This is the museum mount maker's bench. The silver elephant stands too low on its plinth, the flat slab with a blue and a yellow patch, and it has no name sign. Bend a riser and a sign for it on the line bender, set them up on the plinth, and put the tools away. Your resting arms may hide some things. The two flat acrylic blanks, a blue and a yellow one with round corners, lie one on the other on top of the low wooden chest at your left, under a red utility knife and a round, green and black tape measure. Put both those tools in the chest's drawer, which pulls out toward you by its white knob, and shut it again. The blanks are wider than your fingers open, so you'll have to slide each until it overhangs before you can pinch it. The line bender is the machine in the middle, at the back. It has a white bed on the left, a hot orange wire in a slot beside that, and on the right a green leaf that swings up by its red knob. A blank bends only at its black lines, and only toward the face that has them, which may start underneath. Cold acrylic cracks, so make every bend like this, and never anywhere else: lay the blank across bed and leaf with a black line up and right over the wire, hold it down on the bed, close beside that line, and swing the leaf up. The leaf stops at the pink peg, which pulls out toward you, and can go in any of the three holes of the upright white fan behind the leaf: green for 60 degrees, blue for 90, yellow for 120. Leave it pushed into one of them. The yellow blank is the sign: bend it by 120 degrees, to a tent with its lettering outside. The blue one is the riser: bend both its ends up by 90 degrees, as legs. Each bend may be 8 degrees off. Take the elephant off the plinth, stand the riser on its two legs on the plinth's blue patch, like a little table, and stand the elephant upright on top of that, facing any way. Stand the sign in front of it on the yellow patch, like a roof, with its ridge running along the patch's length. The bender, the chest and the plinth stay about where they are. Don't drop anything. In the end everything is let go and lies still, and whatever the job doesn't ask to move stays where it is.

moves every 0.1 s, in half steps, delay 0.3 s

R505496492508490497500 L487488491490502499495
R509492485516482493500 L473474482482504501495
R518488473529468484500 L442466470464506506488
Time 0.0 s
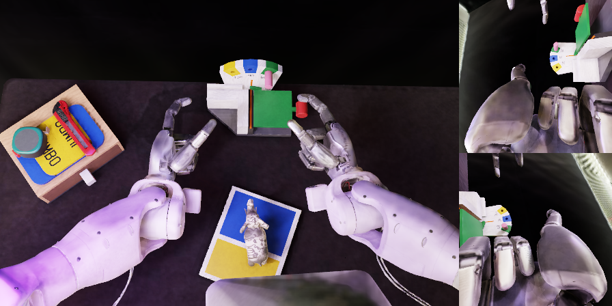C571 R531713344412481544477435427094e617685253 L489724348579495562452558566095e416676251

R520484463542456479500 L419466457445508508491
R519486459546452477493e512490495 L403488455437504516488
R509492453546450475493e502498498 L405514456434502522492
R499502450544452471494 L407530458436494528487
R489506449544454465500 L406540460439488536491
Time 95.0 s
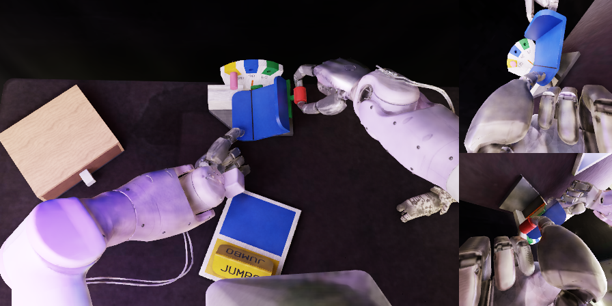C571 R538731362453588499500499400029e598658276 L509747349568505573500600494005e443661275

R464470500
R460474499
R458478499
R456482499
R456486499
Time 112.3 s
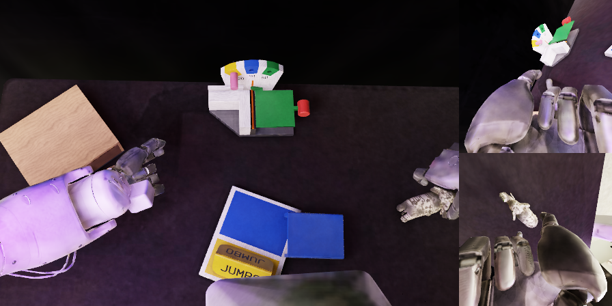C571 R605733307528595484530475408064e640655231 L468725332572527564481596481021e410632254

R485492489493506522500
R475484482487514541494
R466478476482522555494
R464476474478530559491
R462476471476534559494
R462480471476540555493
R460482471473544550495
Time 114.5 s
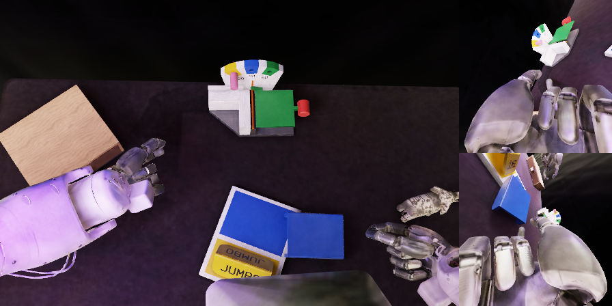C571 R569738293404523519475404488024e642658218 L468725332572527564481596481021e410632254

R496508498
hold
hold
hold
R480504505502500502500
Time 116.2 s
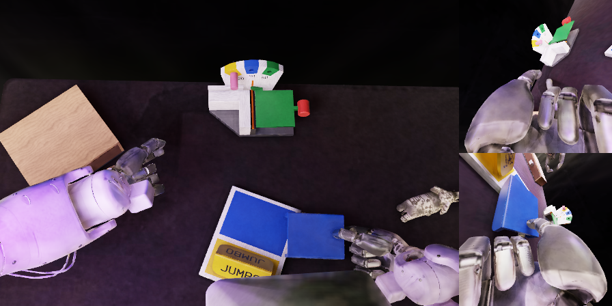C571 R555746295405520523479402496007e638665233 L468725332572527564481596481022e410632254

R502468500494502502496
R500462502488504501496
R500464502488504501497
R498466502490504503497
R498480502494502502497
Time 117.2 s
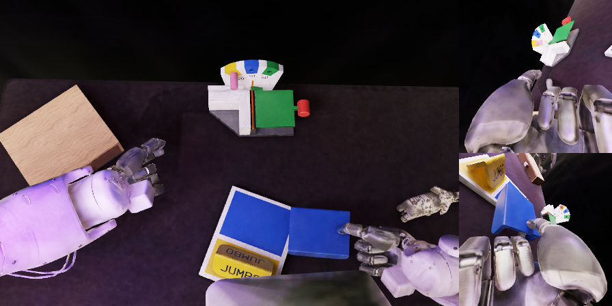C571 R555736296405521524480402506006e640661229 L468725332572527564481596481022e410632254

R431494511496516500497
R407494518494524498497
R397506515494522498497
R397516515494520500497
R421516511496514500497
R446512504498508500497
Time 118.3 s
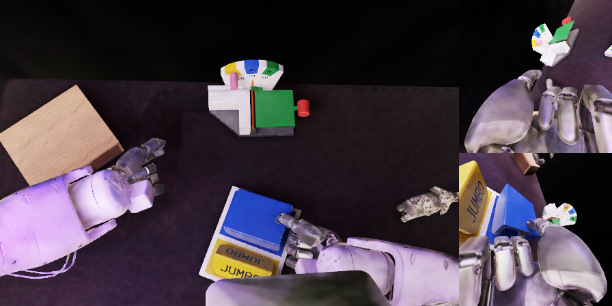C571 R525739302415525546481403518006e625676250 L468725332572527564481596481022e410632254

hold
R500502500
R500506500
R500508500
R502508498
R502508498e497490510
R502508500e497488514
R502508500
R500500500
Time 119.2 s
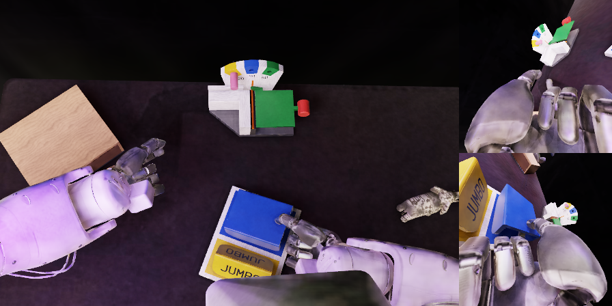C571 R525740302415525546481403518006e625676250 L468725332572527564481596481022e410632254

R500500500
hold
hold
hold
R502504498
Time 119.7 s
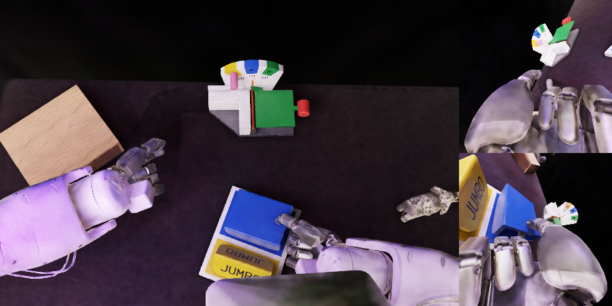C571 R525741302415525546481403518006e624675252 L468725332572527564481596481022e410632254

R502508498
R502510498
R502510498
R500500500
R500500500500500500497
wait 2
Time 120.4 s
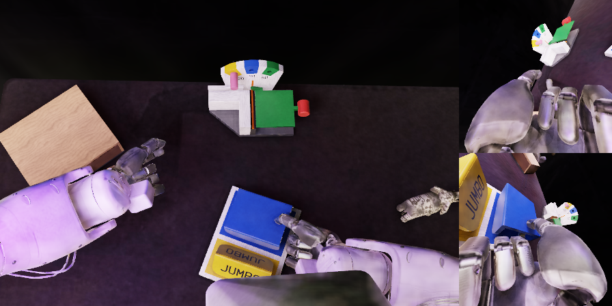C571 R525741302414524546482403517006e624675252 L468725332572527564481596481022e410632254

hold
hold
R502502498500500500514
R502502498500500500507
hold
hold
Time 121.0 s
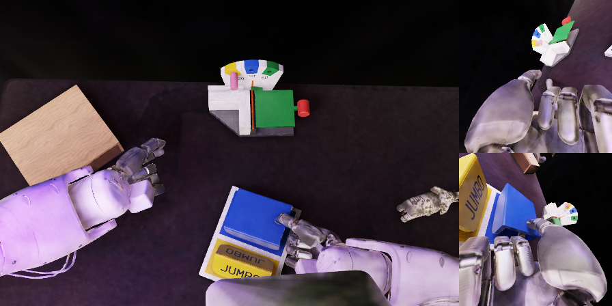C571 R525741302414524546482403517006e624675252 L468725332572527564481596481022e410632254

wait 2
R500504500
R500508500
R500510500500500500505
R500510500500500500505
R500504500500500500509
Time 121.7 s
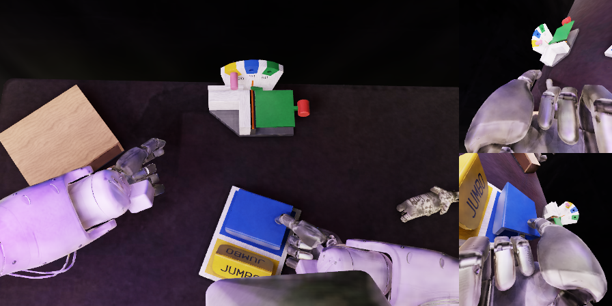C571 R526742302415524546482403517010e624675252 L468725332572527564481596481022e410632254

R500500500500500500508e497492508
Re497492508
hold
hold
hold
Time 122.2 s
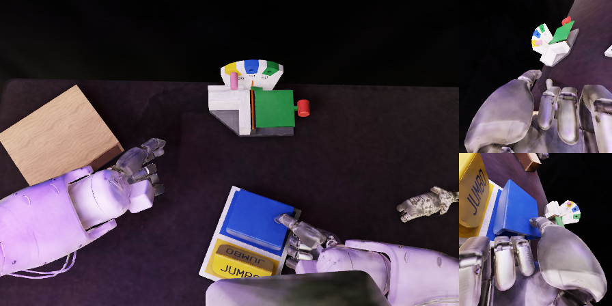C571 R526744302415525546481403517019e624675252 L468725332572527564481596481022e410632254

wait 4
R513500493
R525500486
R531500484
R533500484
R533500484
R531500484
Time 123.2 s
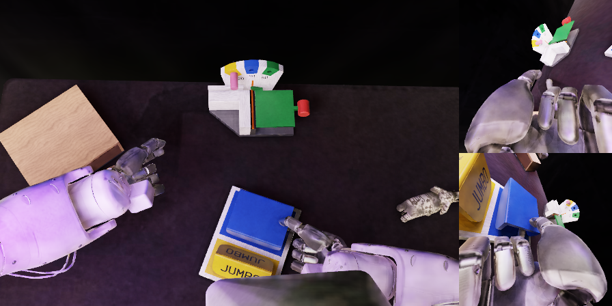C571 R529744300415524546481403517019e626674250 L468725332572527564481596481022e410632254

R517500491
R504500498e500492504
hold
hold
hold
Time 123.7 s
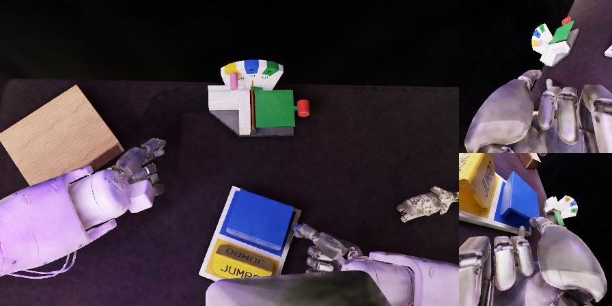C571 R536744296415525546481403517019e630671245 L468725332572527564481596481022e410632254

hold
R508492497512494501500
R516484493524488502500
R535474490542480501508
R545462487558472500508
R551458487560466496510
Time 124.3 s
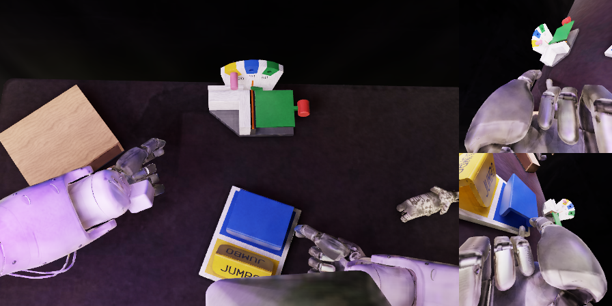C571 R537742296413521544481402510019e632669244 L468725332572527564481596481022e410632254

R555456490561462494507
R556454496559456490509
R556454500555454486507
R558456506551454479509
R559458510550452475507
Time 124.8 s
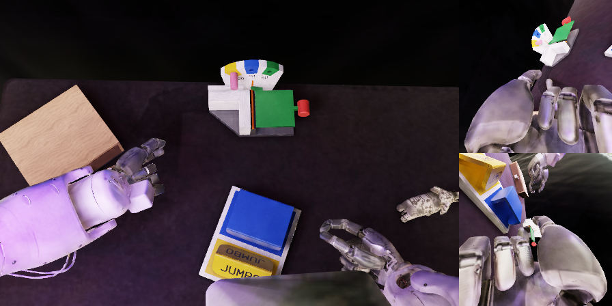C571 R547732292403505525484410459031e638663233 L468725332572527564481596481022e410632254

R563468516546452469510
R567476520542454465507
R569488525539454458509
R568498527537454454507
R566506528533458450510
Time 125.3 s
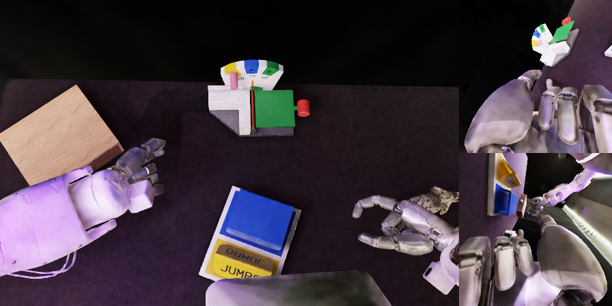C571 R562722291404524485499443418046e642657223 L468725332572527564481596481022e410632254

R566512528530462446507
R564514526526466440508
R562518526526470438506
R562520528524476435500
R560520528520480433500
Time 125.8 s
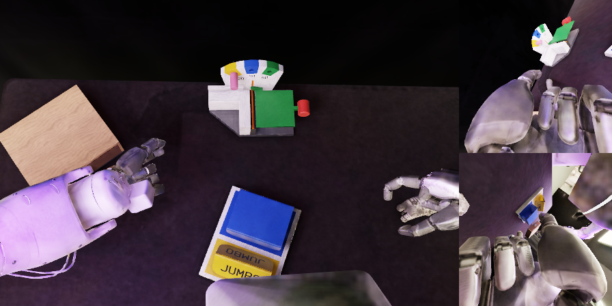C571 R581724297438570465517469406059e641655226 L468725332572527564481596481022e410632254

R558518528520486433500
R556518526518490433500
R541514517513494451500
R525510512508496468500
R514506505503498484500
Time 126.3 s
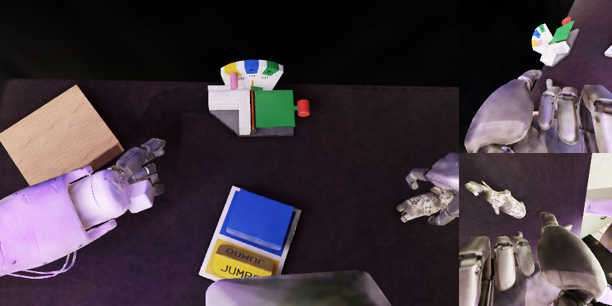C571 R600731305506597478520477405064e641652228 L468725332572527564481596481022e410632254

hold
hold
hold
R502518500
R502534498500502500500
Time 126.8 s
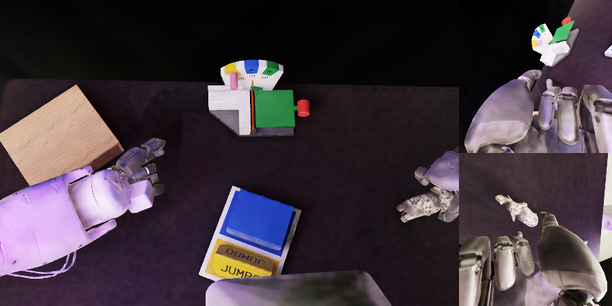C571 R605733307526595483518478404064e640652231 L468725332572527564481596481022e410632254

R500548496
R500554498
R500548500
R498540500
R498522500500500500460
R498506500500500500460
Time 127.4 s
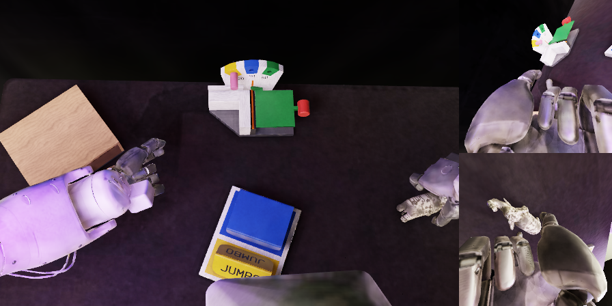C571 R605744306526595483517478404064e639653234 L468725332572527564481596481022e410632254

R500500500500500500481
R500500500500500500481
R500500500500500500481
R498478500
R496458500
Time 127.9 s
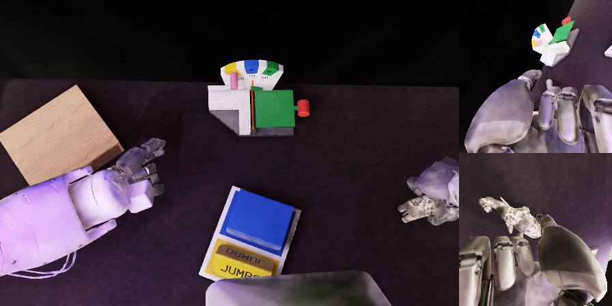C571 R605748306527595483517478404046e638654236 L468725332572527564481596481022e410632254

R470432498
R442414492
R416418492
R400430491
R388450495
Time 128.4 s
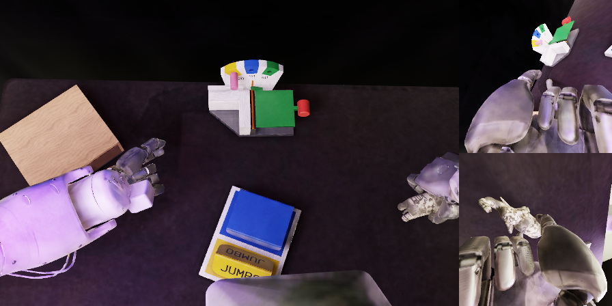C571 R600737305527595483517478404046e639652234 L468725332572527564481596481022e410632254

R382468496
R378480494
R376486496
R374494496
R374498496
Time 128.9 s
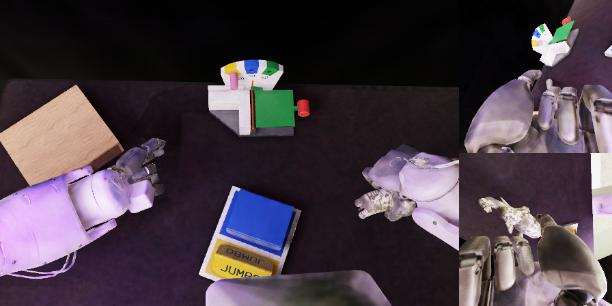C571 R572723304526595483517478404046e633648245 L468725332572527564481596481022e410632254

R374506492
R374514490
R394516497e328376555
R398524489e343428536
R432522493
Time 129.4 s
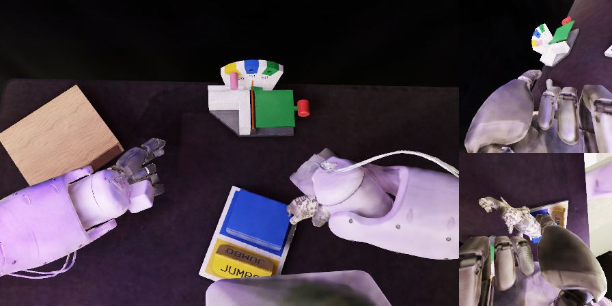C571 R538723301525595482517477404046e611638268 L468725332572527564481596481022e410632254

R462520495
R484520499e456488501
R494520500e456478497
R500510502
hold
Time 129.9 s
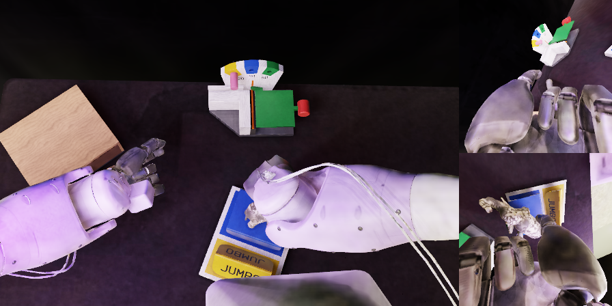C571 R520728300527595483517478404046e583624276 L468725332572527564481596481022e410632254

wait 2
R498500500
R498502500
R500502500500502500525e484488495
R500502500500502500525e484486495
R500500500502500500517
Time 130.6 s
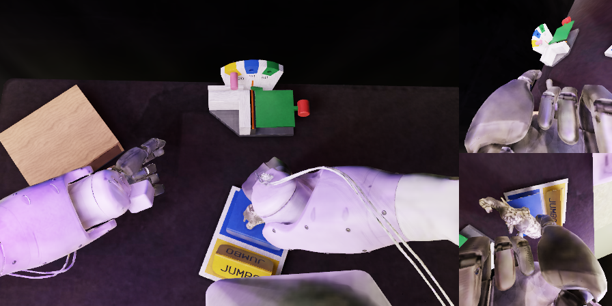C571 R519730300527595483517478404046e578622276 L468725332572527564481596481022e410632254

hold
hold
hold
hold
R500478500
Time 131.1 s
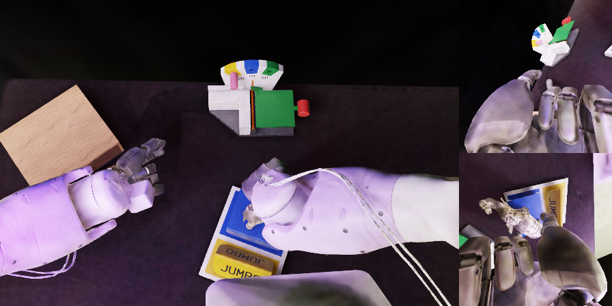C571 R519731300526595483517479404065e576620275 L468725332572527564481596481022e410632254

R500454500
R514422505
R528400508e518416443
R571428525e534428444
R610468537
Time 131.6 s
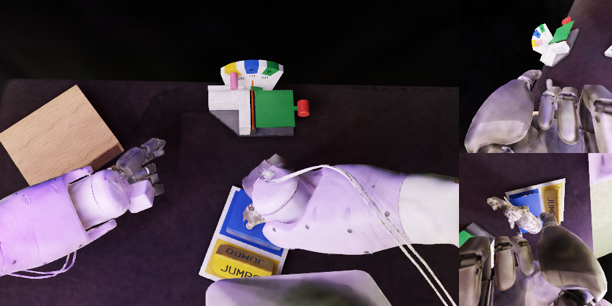C571 R520723300526595483517479404065e578616273 L468725332572527564481596481022e410632254

R620482538
R616482538
R588486528
R561492518
R529496510
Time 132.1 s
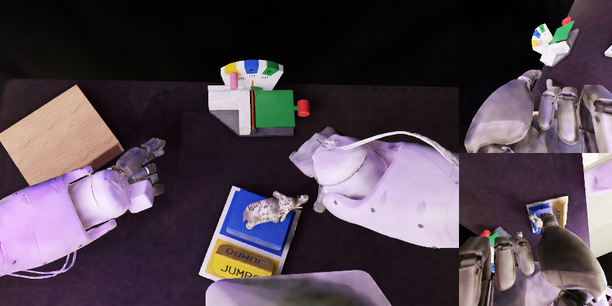C571 R540711307526595484517479404065e590604262 L468725332572527564481596481022e410632254

R506498502
hold
hold
hold
hold
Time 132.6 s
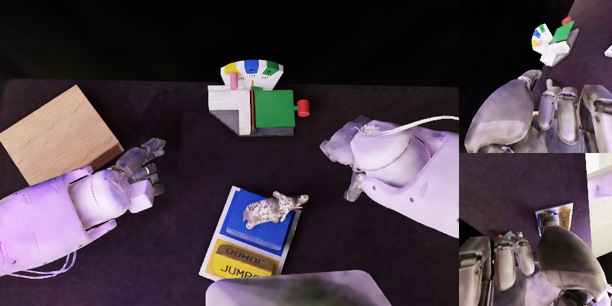C571 R553709311526595484517479404065e598604258 L468725332572527564481596481022e410632254

hold
hold
hold
hold
hold
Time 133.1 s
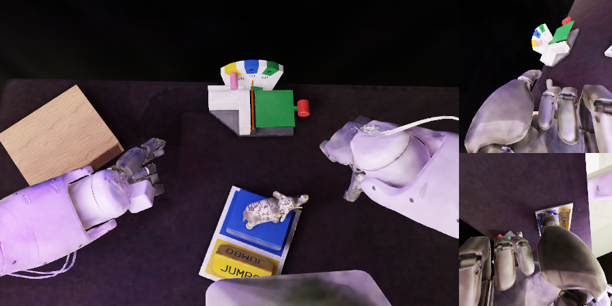C571 R553709311526595484517479404065e598603258 L468725332572527564481596481022e410632254

hold
hold
hold
hold
hold
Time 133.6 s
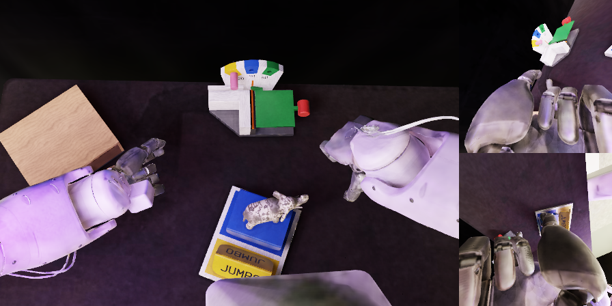C571 R553709311526595484517479404065e598603258 L468725332572527564481596481022e410632254

done
